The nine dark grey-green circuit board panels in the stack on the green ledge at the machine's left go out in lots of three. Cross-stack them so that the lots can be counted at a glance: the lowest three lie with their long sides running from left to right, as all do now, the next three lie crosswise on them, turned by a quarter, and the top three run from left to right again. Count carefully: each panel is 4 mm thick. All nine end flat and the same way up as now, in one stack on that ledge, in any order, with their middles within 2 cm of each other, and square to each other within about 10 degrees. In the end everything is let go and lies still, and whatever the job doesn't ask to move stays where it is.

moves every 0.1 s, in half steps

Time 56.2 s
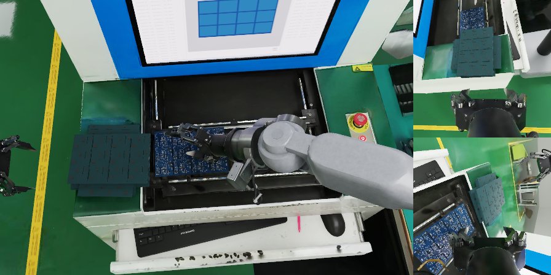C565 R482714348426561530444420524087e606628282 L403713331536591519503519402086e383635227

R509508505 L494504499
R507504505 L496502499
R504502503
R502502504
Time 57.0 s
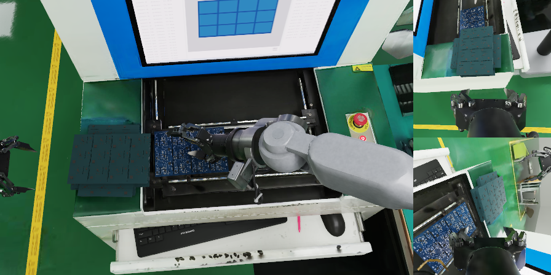C565 R483715349427561531444421524087e606628282 L402714331536591518504518402087e383635227

hold
hold
hold
hold
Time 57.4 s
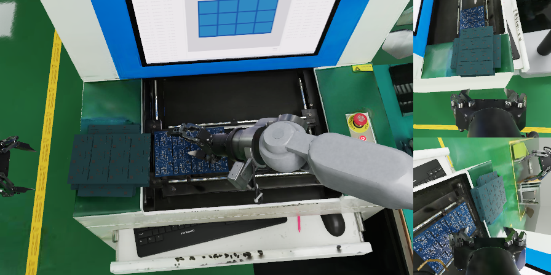C565 R483715349427561531444421524087e606628282 L402714331536592518504518402087e383635227

hold
hold
hold
hold
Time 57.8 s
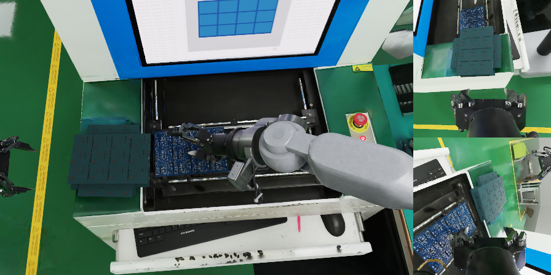C565 R483715349427561531444421525087e606628282 L402714331536592518504518402087e383635227

done
